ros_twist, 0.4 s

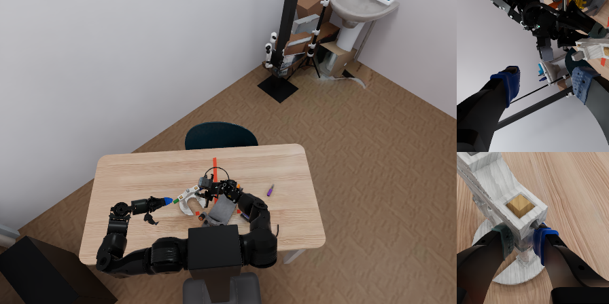R 347 83 109, 19 84 -50, 98 -22 -1, 19. L 255 192 251, 26 -92 -30, 27 37 -89, 53. Camera -162 -38 1334, 50 -3 -86, -8 -100 -1

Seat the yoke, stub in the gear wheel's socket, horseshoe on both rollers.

right_twist: {linear: {x: -0.017, y: 0.016, z: 0.059}, angular: {x: 0.02, y: 0.10, z: -0.01}}
right_gripper: {position: 0.000}
left_twist: {linear: {x: -0.001, y: 0.002, z: -0.001}, angular: {x: 0.00, y: 0.00, z: -0.01}}
left_gripper: {position: 0.054}
